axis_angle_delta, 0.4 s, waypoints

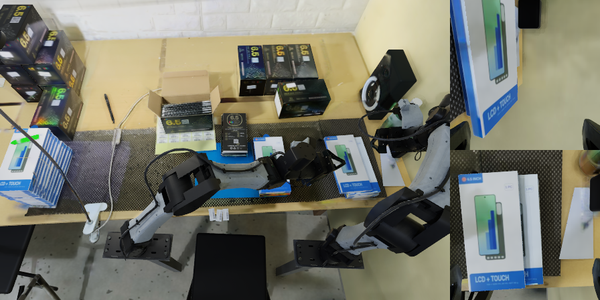R 287 -447 222, 39 5 -92, 10 -100 -1, 98. L 237 -299 136, 22 -91 -36, 5 -35 93, 83. Camera -125 24 917, 47 1 -88, 4 -100 0

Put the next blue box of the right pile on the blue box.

right position: 0.0 0.0 0.0; rotation: -0.56 -0.62 0.56 0.4; gripper: 9.8
left position: -0.1 -0.2 -0.5; rotation: 0.24 -0.48 0.84 1.4; gripper: 8.3
